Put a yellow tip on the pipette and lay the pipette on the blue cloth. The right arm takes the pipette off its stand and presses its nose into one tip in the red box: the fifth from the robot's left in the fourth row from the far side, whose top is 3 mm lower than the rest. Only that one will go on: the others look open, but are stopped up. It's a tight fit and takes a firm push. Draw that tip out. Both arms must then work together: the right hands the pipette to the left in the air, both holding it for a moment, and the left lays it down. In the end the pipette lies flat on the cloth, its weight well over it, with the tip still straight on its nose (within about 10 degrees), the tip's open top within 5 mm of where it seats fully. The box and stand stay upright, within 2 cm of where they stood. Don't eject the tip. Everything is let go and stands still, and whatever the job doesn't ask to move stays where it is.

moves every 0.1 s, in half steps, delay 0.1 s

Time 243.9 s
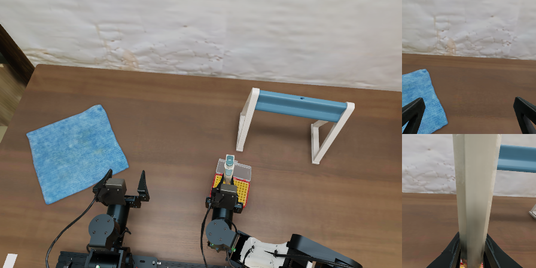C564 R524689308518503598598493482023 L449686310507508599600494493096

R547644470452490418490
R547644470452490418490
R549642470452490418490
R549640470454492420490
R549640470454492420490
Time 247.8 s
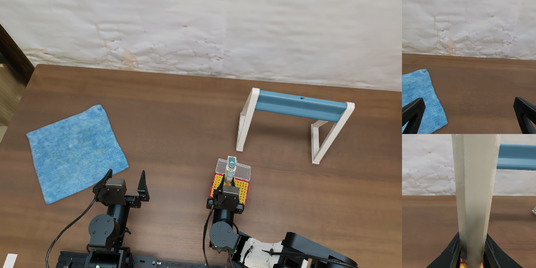C564 R524689307517502599599498483023 L449686310507508599600494493096

R504482500507502513490
R504482500505502510490
R504486500504502506490
R504490500
R504490500
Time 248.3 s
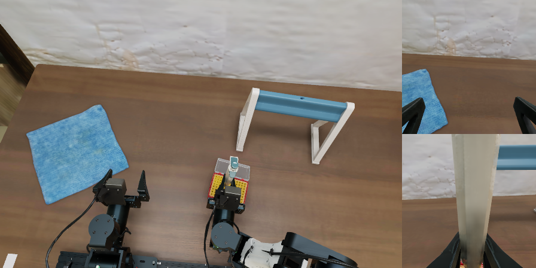C564 R524688307517500599599502483023 L449686310507508599600494493096

R504490500
R504490500
R504490500
R502492500
R502496500
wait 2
R496486504498500496490
R492476505497500492490
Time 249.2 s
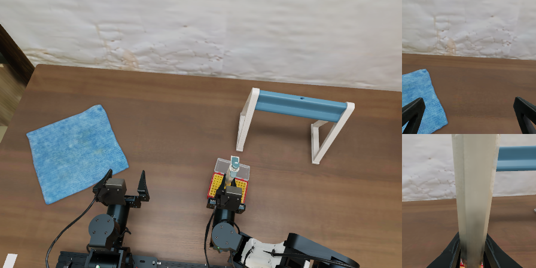C564 R524687307517500599599504483023 L449686310507508599600494493096

R490464505495500492490
R489462507495500490490
R492458505495500490490
R494454504495500490490
R494434504495500490490
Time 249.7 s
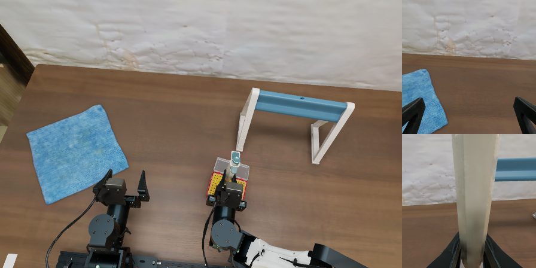C564 R524679307517500599598504483023 L449686310507508599600494493096

R496418504495500490490
R496444504495500490490
R496480504493500485490
R496514504491500483490
R494518504491500485490
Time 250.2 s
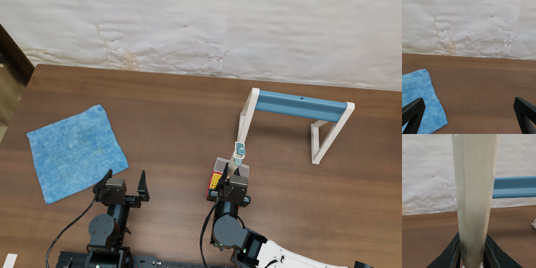C564 R524666307517500599598505483023 L449686310507508599600494493096

R494512504495500490490
R494506504497500492490
R494504504496500494490
R494504506496500494490
R494504506496500494490
